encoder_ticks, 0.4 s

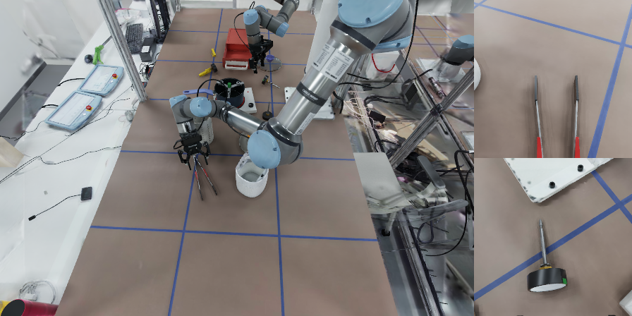R joints 27 -70 113 -90 123 -77, 286 -181 105, -22 11 -97, 53 85 -2, 79. L joints -52 -126 -74 -66 -108 -145, 574 508 65, -25 55 -80, 91 41 0, 75. Camera 369 1119 1017, 3 -57 -82, -100 -4 0
2361,1249,3339,1028,3447,1171,79,1458,620,1209,1295,823,393,75

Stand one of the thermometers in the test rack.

2337,1229,3310,1079,3437,1104,80,1458,620,1209,1295,823,393,75
